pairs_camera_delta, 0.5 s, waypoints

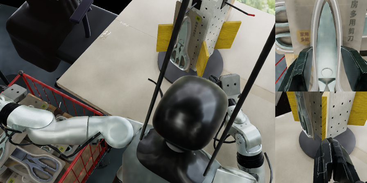R 224 -38 848, -24 -72 65, 97 -20 13, 0. L -379 91 888, 9 38 92, 89 39 -24, 37. Camera 870, 0 -52 -86

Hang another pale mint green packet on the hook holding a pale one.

L: position x=+86 y=-130 z=-10 rotation rx=+26.7 ry=+13.8 rz=+2.2 grip=-37
